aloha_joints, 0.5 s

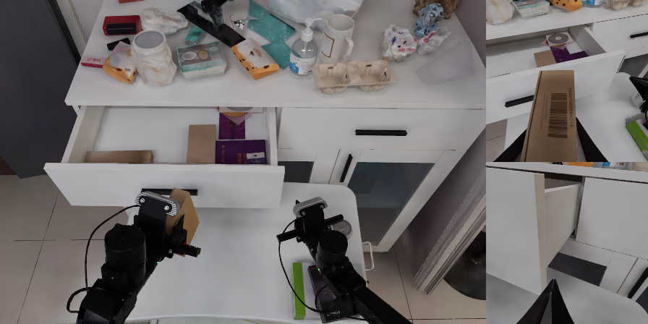R joints 38 100 75 23 10 0, 470 -7 212, 90 42 -14, 43 -90 4, 0. L joints -9 60 99 -54 0 4, 308 257 385, 90 -16 -41, -18 -98 -1, 35. Camera -33 71 1076, 58 8 -81, 13 -99 0
[-0.155, 1.049, 1.736, -0.938, -0.001, 0.063, 0.40, 0.656, 1.748, 1.303, 0.395, 0.171, -0.005, 0.00]

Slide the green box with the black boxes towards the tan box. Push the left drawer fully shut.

[-0.189, 0.864, 1.097, -0.521, -0.004, 0.061, 0.00, 0.304, 1.471, 1.078, -0.016, -0.449, -0.385, 0.00]
